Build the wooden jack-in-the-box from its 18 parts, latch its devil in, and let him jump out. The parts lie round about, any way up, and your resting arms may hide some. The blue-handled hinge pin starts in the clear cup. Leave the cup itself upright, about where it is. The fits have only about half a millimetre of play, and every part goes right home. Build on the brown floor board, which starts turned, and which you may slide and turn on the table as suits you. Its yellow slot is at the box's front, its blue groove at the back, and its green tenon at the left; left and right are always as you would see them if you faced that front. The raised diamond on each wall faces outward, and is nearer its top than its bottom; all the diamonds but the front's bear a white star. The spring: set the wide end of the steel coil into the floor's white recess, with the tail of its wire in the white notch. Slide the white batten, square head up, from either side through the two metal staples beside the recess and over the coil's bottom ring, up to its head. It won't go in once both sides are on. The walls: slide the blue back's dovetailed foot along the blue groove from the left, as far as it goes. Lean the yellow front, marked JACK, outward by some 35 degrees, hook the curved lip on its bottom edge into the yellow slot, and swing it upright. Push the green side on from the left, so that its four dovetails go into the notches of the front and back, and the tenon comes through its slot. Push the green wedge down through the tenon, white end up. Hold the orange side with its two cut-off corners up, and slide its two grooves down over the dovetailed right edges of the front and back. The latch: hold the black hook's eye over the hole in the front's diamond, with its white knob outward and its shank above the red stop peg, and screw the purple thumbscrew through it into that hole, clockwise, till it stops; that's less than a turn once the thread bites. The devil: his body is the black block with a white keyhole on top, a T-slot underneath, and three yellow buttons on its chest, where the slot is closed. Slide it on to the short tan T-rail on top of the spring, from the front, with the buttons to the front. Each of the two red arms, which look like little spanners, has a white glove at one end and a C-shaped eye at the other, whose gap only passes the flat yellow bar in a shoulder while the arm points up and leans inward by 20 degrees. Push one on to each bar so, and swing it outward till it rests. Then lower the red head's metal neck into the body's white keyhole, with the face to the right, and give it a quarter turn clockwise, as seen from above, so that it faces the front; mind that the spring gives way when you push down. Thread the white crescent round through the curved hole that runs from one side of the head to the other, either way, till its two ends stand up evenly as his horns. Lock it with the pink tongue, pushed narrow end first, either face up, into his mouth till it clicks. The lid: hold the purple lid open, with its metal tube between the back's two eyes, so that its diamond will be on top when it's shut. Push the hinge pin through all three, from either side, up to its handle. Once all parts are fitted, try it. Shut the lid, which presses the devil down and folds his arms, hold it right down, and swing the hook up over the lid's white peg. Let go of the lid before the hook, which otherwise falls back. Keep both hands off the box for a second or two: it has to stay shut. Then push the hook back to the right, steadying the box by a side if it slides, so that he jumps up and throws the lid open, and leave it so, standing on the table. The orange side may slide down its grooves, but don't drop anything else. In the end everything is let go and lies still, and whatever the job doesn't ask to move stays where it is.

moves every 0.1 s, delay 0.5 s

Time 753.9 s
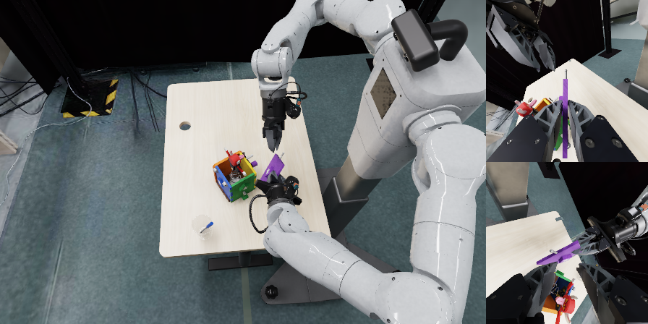C560 R520703376506579438461445426039e557652484 L522716363501546589587543477007e570642258

hold
R500502508500501500485
R500504516500502500485
R501509526500504499491
R502512532499505499500
R502511528500504499500
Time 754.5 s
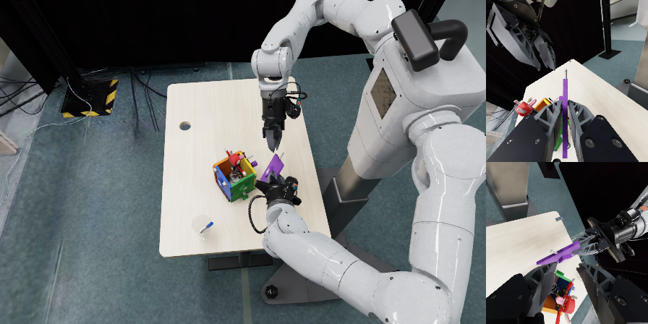C560 R520703376506579438461445426039e558652484 L522716363502545589587543477007e569643258

R503516525499508498500
R504519523497512497500
R508525520497515495500
R509525512496517495500
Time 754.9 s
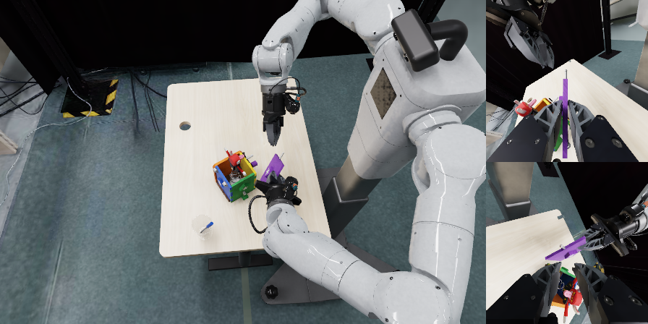C560 R520705383503578437458444428025e563648488 L522716363502545589587543477007e569643258

R510521504494517494500
R510517500494517494500
R508512494493517494500
R508509490492516493500
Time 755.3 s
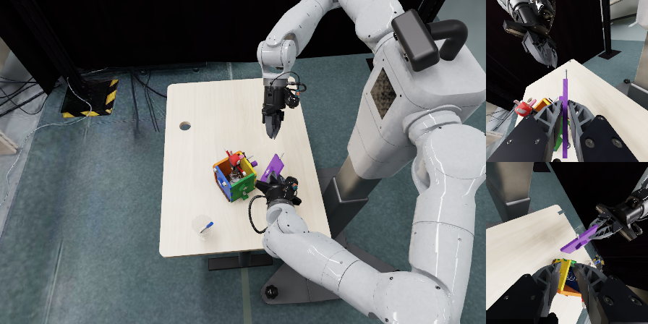C560 R520711392496575434448442437025e573641492 L522716363502545589587543477007e569643258

R507507489491515493500
R506506489490515493500
R507506488490515493500
R507507488489514493500
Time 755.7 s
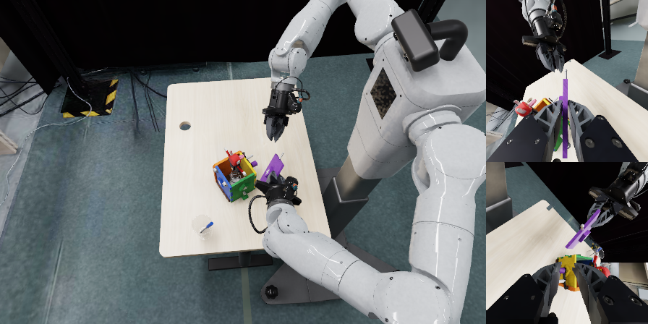C560 R521717393483570430431441458025e578638494 L522716363502545589587543477007e569643258

R508506487489512493500
R507507490491511494500
R505506492493508495500
R505505493494506495500
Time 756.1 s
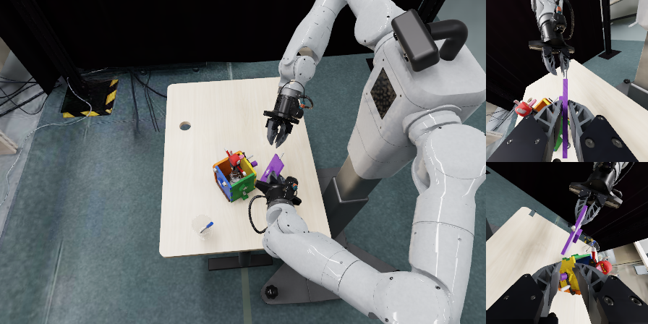C560 R522719389471561426419443484025e578639494 L522716363502545589587543477007e569643258

R503503494494506496500
R504503494494505497500
R504504495494505497500
R504504497497503497500
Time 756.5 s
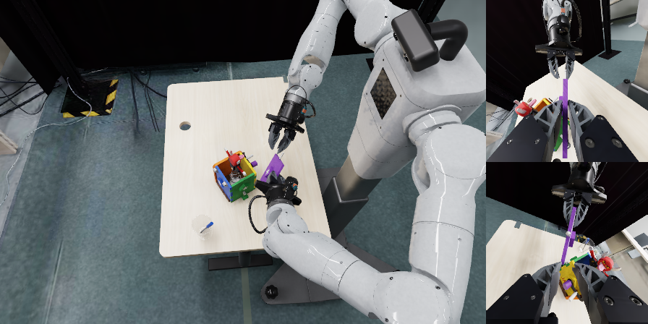C560 R523720385463553424414449506025e578642493 L522716363502545589587543477007e569643258

R504503497497502497500
R502502496496503498500
R502503497498502498500
R503502498
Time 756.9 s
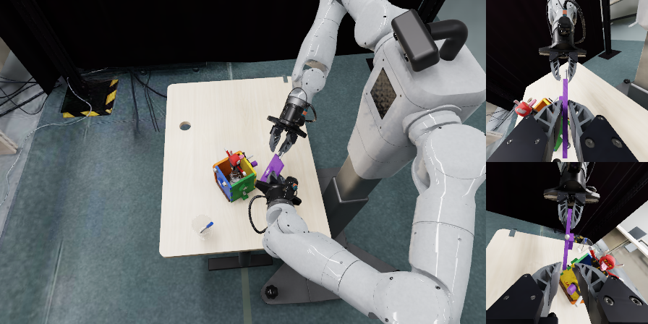C560 R523721383458548423413454518025e577645493 L522716363502545589587543477007e569643258

R502501499
R502500499
hold
hold
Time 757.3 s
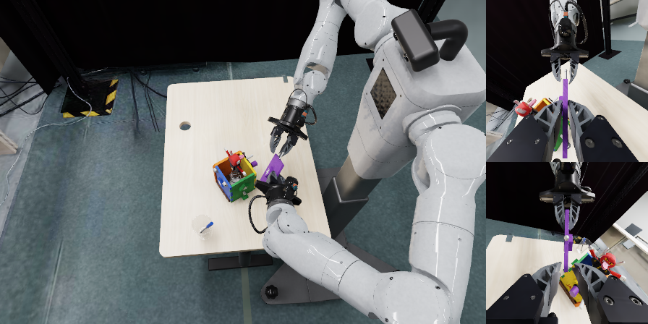C560 R524721382457546422413457524025e577646492 L522716363502545589587543477007e569643258

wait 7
R497503495
R494505491
R492506487499500501500
R491505487
R492505489
R494503493
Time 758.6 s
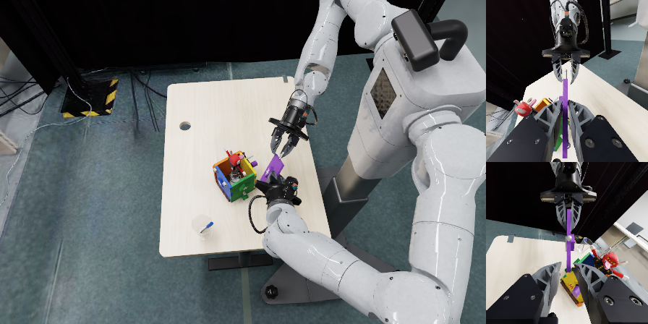C560 R524722382457546422412458524025e577647492 L522716363502545589587543477007e569643258

R495502494
R495502494
R495501495
R495501496
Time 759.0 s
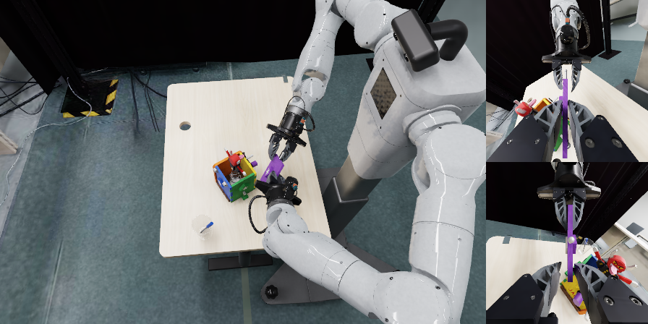C560 R522725377457546422412458524025e575653490 L522716363502545589587543477007e569643258

R495501497
R496501496
R496501496
R496501496
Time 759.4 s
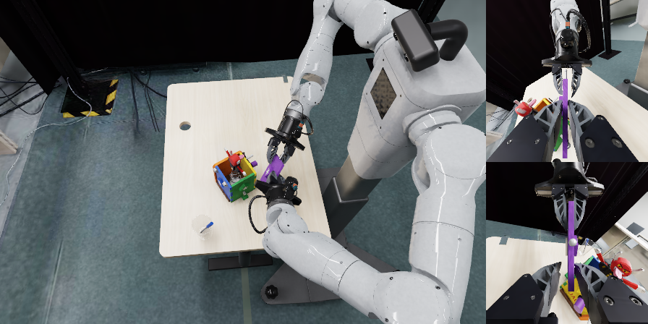C560 R521726375457546422412458524025e573656489 L522716363502545589587543477007e569643258

R496500498500500501476
R497499500500500501476
R498499500500500501489
R499499500500500500494
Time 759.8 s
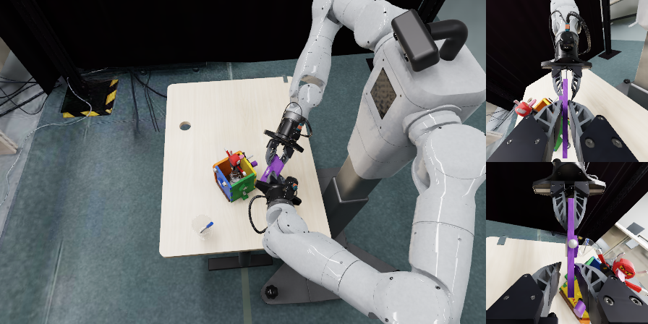C560 R520727373457546422413458524025e573658488 L522716363502545589587543477007e569643258

R499499500500500500494
R499499500500500500494
hold
hold
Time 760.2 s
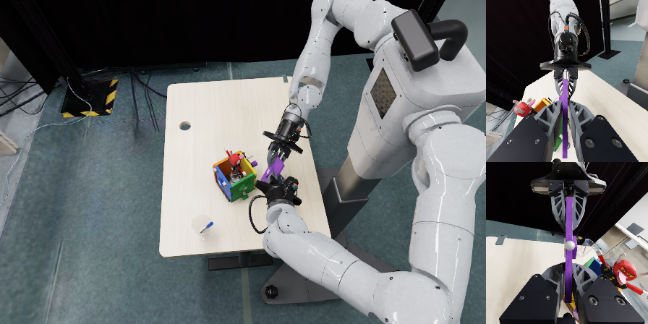C560 R519727373457545422413457524007e572659487 L523716363502545589587542476007e569643258

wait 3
L500500500500500500514
L500500500500500500510
L501500500500500500507
hold
hold
L501502499
L501502499
hold
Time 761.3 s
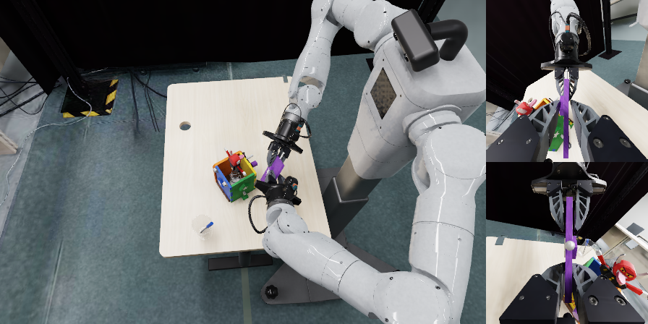C560 R519727373457545422413457524007e572659487 L522716363502545589587543477016e569643258

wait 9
L500498497
L500497494
L499493489
L499491487
L498492491
L498493493
L499493493
L498494493
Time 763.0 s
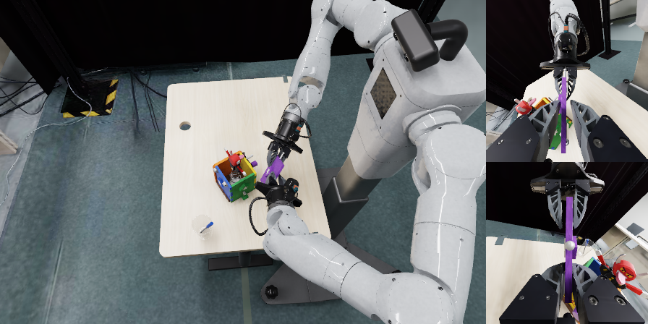C560 R519727373457545422413457524007e572659487 L523715361502545589588542477016e571642258

L498495495
L498495496
L498496497
L498496497
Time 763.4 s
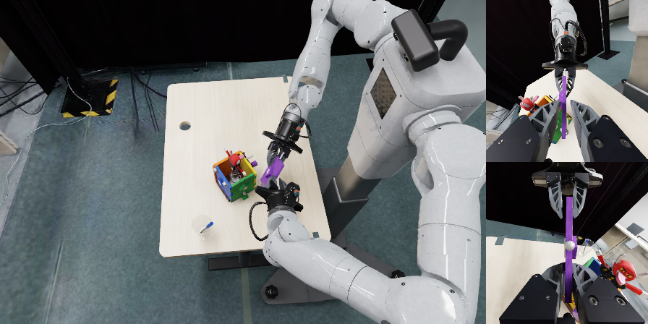C560 R519727373457545422413457524007e572659487 L523713357502545589588542477016e574641257

L499496496
L498496496
L498496498
L498497499
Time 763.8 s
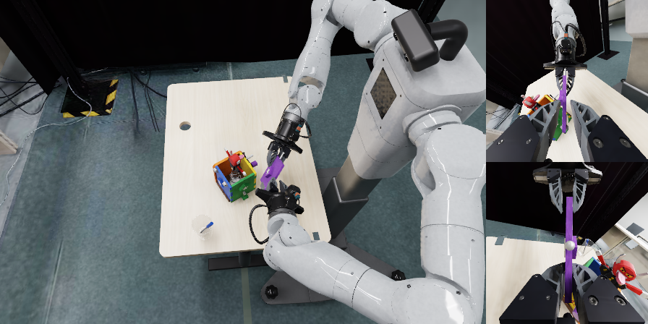C560 R519727373457545422413457524007e572659487 L523712355502545589588542477016e575640256

L498498500
L499498501
L499498501
L499498501
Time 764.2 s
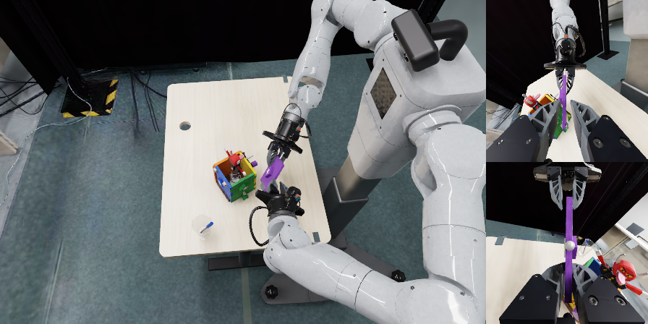C560 R519727373457545422413457524007e572659487 L523711353502545589588542477016e576640255

L499498501
L499498501
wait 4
L498501499498500502512
L497501498497501504512
L495502497493503509507
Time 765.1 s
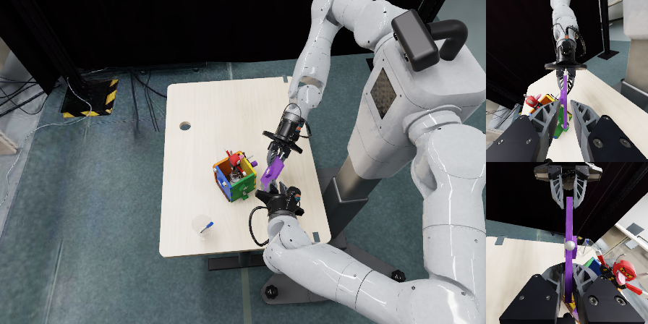C560 R519727373457545422413457524007e572659487 L522711353502545589587543477016e576639255

L493503496490503512500
L489501495490504513500
L486502494489505514500
L482502493488505514500
L481501493488506513500
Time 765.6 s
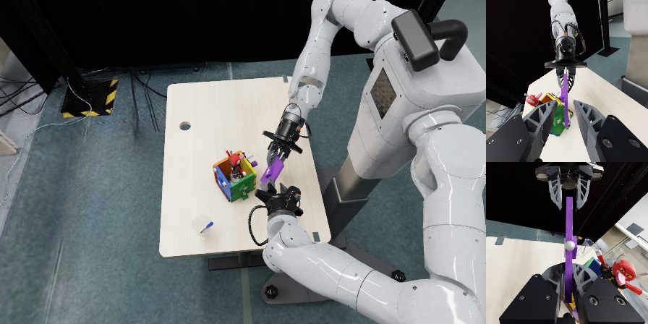C560 R519727373457545422413457524007e572659487 L521711352501549587585546474027e577639255

L480501491487506513500
L479501491487506513500
L479501492487507513500
L479501491487507513500
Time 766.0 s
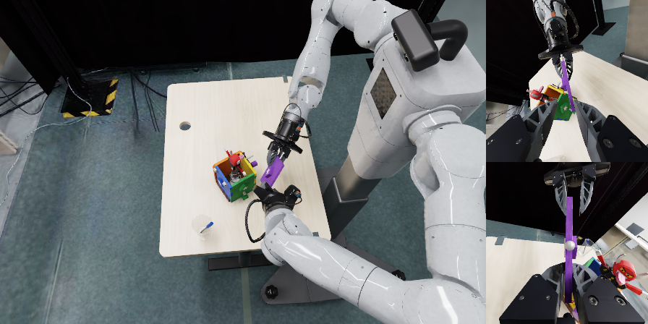C560 R519727373457545422413457524007e572659487 L516713350495562578573556461028e577637255

L479501490487507512500
L479502491486508511500
L479502491486508511500
L479502491486508511500
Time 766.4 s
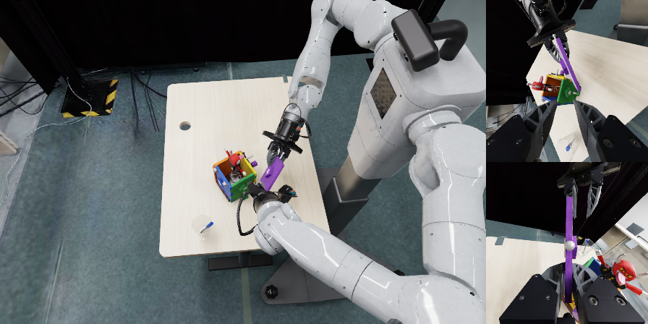C560 R519727373457545422413457524007e572659487 L508714346488574566558559444028e574636256

L479502490486508510500
L479502490485508509500
L479503489485508509500
L480503490485508509500
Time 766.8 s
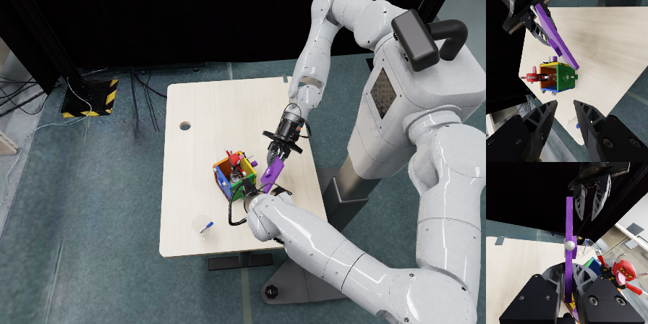C560 R519727373457545422413457524007e572659487 L499715342481583552541555427028e569634258

L481503490485508508500
L480503491484509508500
L481510491484509507500
L484516491484509506500
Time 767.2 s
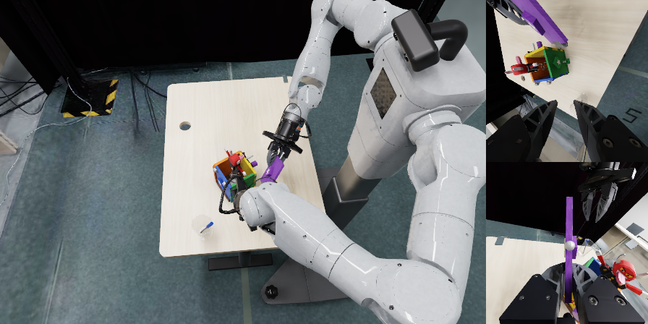C560 R519727373457545422413457524007e572659487 L490715337473589537524543413028e563632261

L492513494490505503500
L497514497494503501500
L497516497493503502500
L498517497493503502500
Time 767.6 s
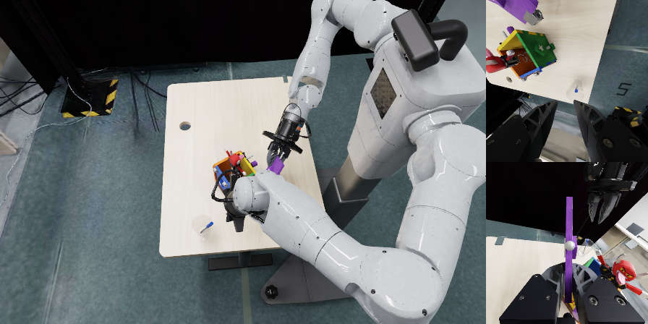C560 R519727373457545422413457524007e572659487 L482717333465591521508525404028e557631265

L499515498495503501500
L499512498496502500500
L500509499497501500500
L499507499497501501500
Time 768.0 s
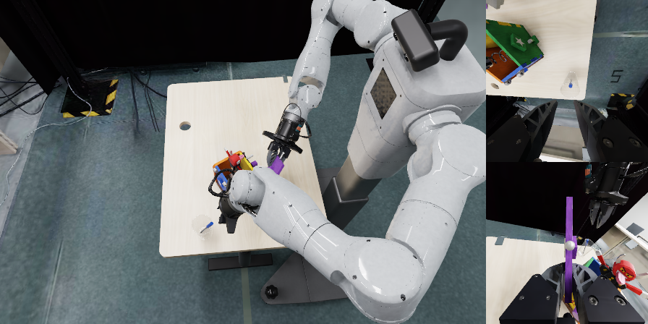C560 R519727373457545422413457524007e572659487 L478721331460591511500511401028e552631269

L500507498
L500507498498501500500
L500507499497501500500
L500507500497501500500
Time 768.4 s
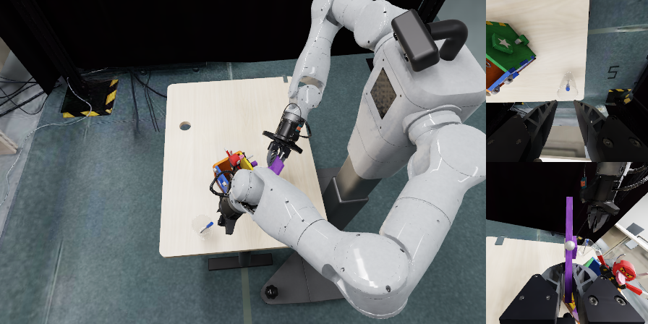C560 R519727373457545422413457524007e572659487 L477726331459591506496505400028e549632271

L500507499
L500504498
L501503499
hold
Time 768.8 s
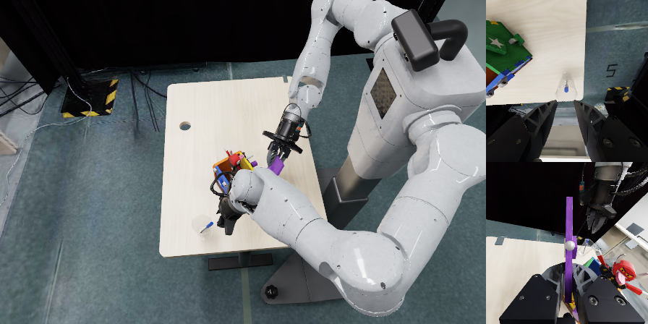C560 R519727373457545422413457524007e572659487 L476728330458591504495502400028e548633272

hold
hold
hold
hold
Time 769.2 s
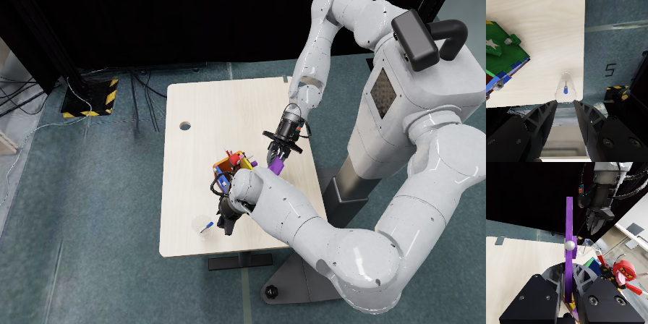C560 R519727373457545422413457524007e572659487 L476729330458591502495500400028e547634273

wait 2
R497493500
R494486500
R486471499501500500494
R481460499502500500494
R476448498502499501494
R476445498
R473443498501499502494
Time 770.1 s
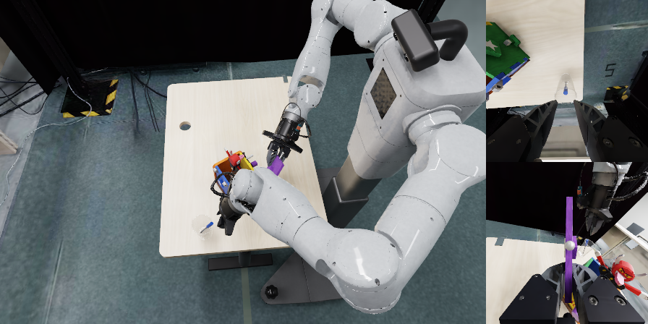C560 R519725373457546422413458524007e572658488 L477730330458591502495500400028e547634273

R473445498502499502494
R466453499503499502494
R462462498504498501494
R459477499505498500494
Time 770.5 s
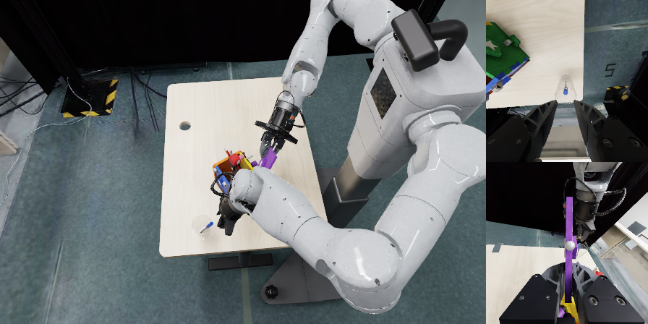C560 R512710372458549423412459522007e570653489 L477730330458591502495500400028e547634273

R459487499505498500494
R460494500505498500494
R461496500505498499494
R462498501506498498494
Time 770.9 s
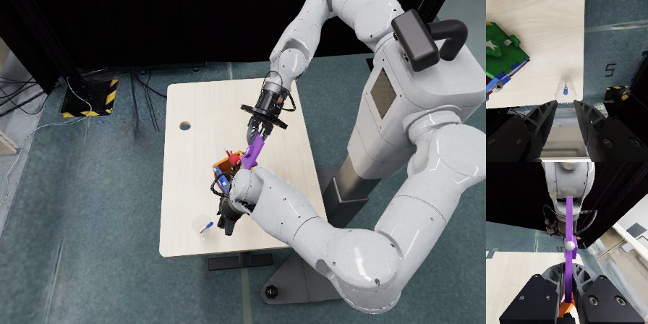C560 R501692372460552425411458518007e565649488 L477730330458591502495500400028e547634273

R461499500506498499494
R474498500503499500494
R476499499503498499494
R470502500506496497494
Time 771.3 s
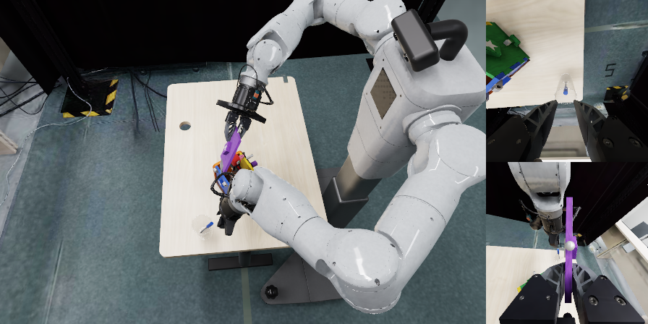C560 R485688372463558428410458512007e555652483 L477730330458591502495500400028e547634273

R465500500506497498494
R471504500508496498494
R478510500511494496494
R491515500514492494494
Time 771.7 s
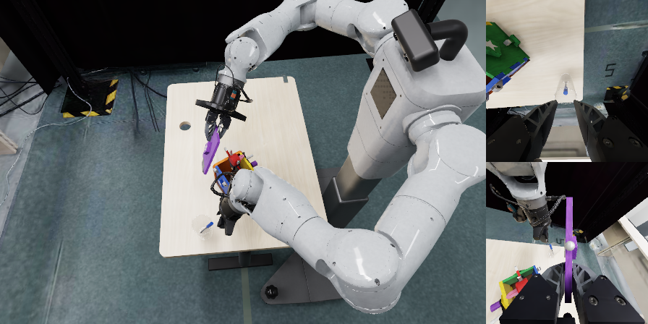C560 R472687373466564431409459506007e545652476 L477730330458591502495500400028e547634273

R502517500515491494494
R509520500514490494494
R510521500514489493494
R510521501514489492494
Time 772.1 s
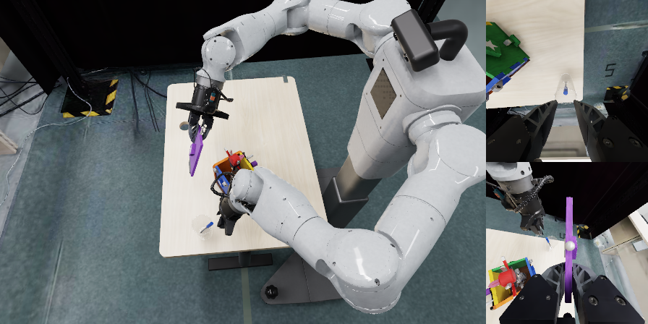C560 R461690374474573436407463496007e536649467 L477730330458591502495500400028e547634273

R510520500514489492494
R509520501513490492494
R508518501510491493494
R506514501508494495494
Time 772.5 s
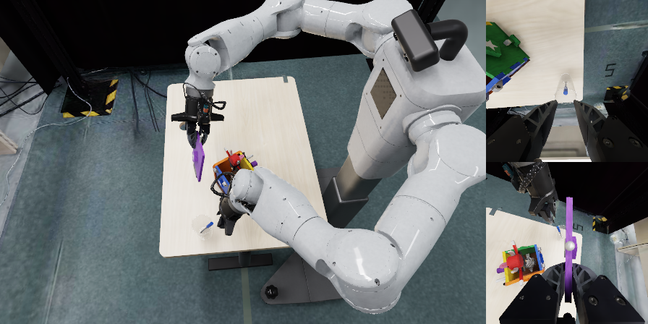C560 R462697374489586450406474477007e529644457 L477730330458591502495500400028e547634273

R505511501507495496494e494489482
R505509500505495496494e494488483
R502508503505496497494
R503507502504497497494
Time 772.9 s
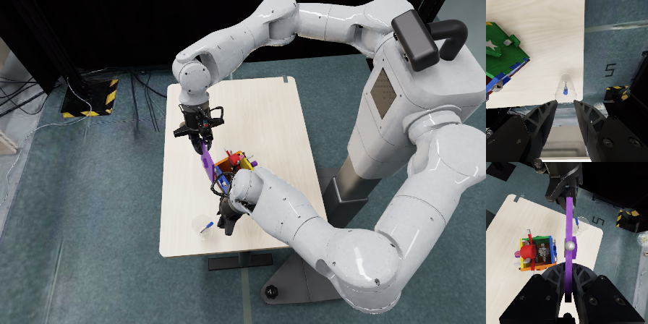C560 R467705375506594466409491459007e523642446 L477730330458591502495500400028e547634273

R503506500503497497494
R502504500503498498494e498492490
R502504500503499498494e498490491
R502504502503498498494
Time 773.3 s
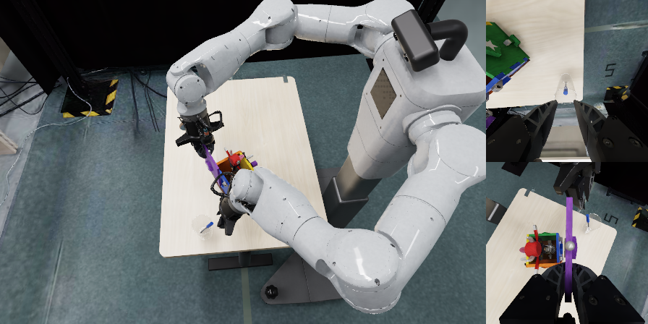C560 R469710375514596475413500452007e521639439 L477730330458591502495500400028e547634273

R502505502503497498494
R502504501
R502502500
R501501501e499495499
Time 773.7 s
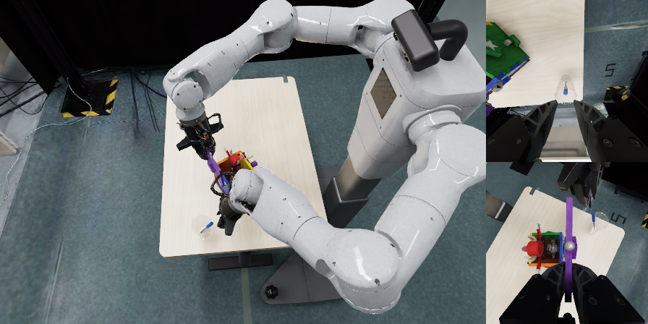C560 R470712375518596479414505449007e520638435 L477730330458591502495500400028e547634273

Re499495499
hold
hold
hold
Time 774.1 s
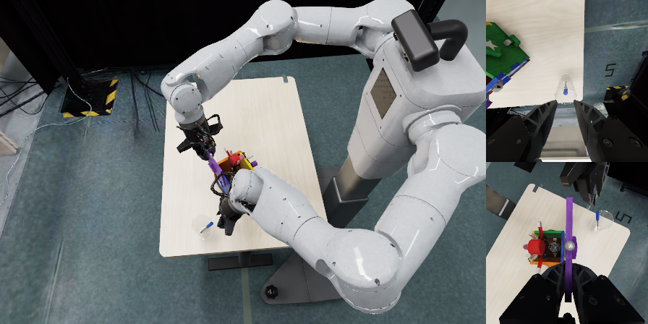C560 R470713375520596482416508446007e519637432 L477730330458591502495500400028e547634273

hold
hold
hold
hold
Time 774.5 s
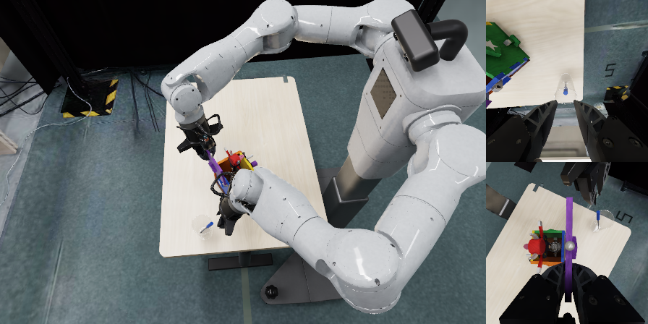C560 R470713376521596483416508446007e519636432 L477730330458591502495500400028e547634273

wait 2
L497506500500501500500
L494512500
L493517500
L493517500500501500500
L494515500
L497511500
L497508500
L497507500
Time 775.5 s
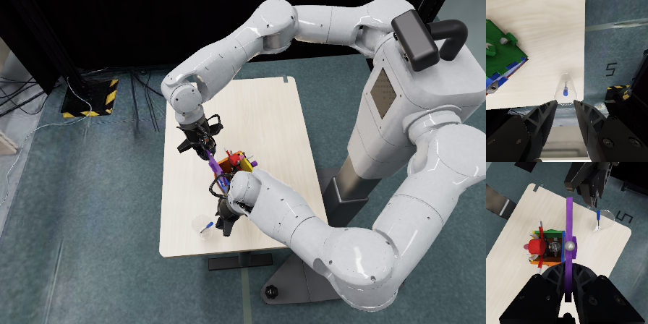C560 R470713375521596483416508446007e519636432 L475733330458591503494500400028e546635274

L497507500
L498506501
L498505500
L498504500
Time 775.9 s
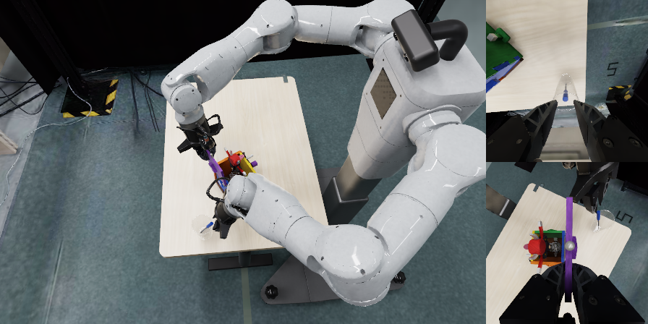C560 R470713375521596483416508446007e519636432 L473738330458591503493500400028e544637276

L498505500
L498505501
L499503501
L500501500500500500472
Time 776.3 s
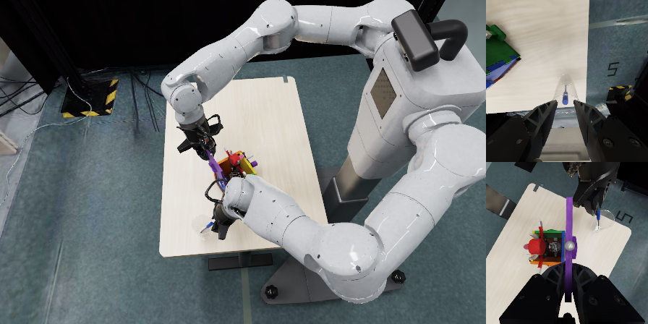C560 R470713375521596483416508446007e519636432 L471740330458591503493500400028e543639278

L500500500500501500472
L500500500500501500485
L501500500500500500490
L501500500500500500490
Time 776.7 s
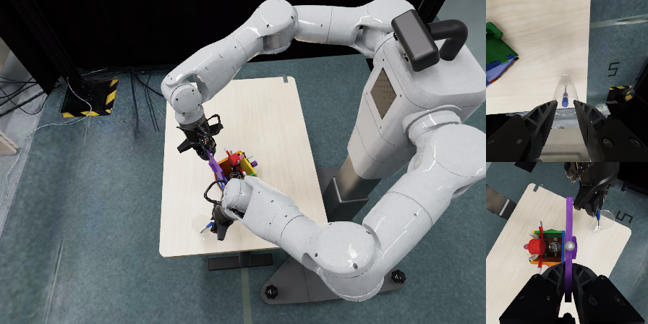C560 R470713375521596483416508446007e519636432 L471742331458591503493500400028e543640278

L500500500500500500490
hold
hold
hold
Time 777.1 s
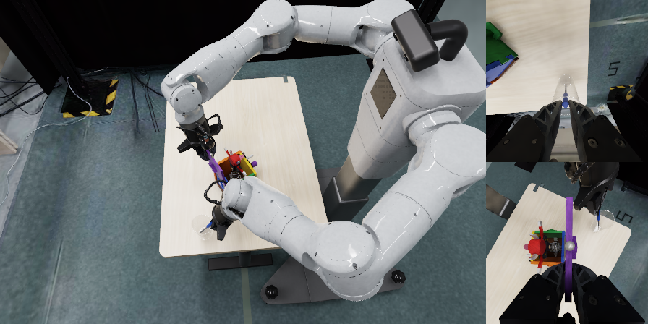C560 R470713375521596483416508446007e519636432 L471742331458591503492500400010e543639278

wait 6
L500498500
L500495500
L500485500
L500477499
L498464501
L498457501
L497453501502499502490
L498455501503498502490
L499466501506495502490
L499475501509493502490
